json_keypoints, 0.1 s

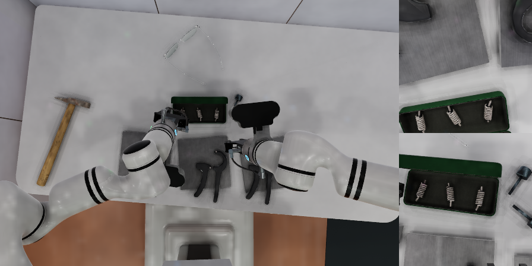R 321 -103 100, 13 16 -98, 11 -98 -15, 28. L 402 61 92, 38 -8 -92, 21 98 0, 28. Camera 303 -5 868, 6 0 -100, -2 -100 0
{"right": {"points": [304.9, -122.4, 217.0, 318.2, -79.3, 103.2, 323.3, -126.8, 96.1]}, "left": {"points": [356.8, 70.1, 202.4, 407.0, 84.0, 91.7, 397.1, 37.3, 91.7]}}

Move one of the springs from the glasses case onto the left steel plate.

{"right": {"points": [305.5, -122.8, 216.7, 319.1, -79.4, 102.9, 324.2, -128.1, 95.7]}, "left": {"points": [360.0, 65.1, 201.9, 410.7, 79.0, 91.4, 400.8, 32.0, 91.4]}}
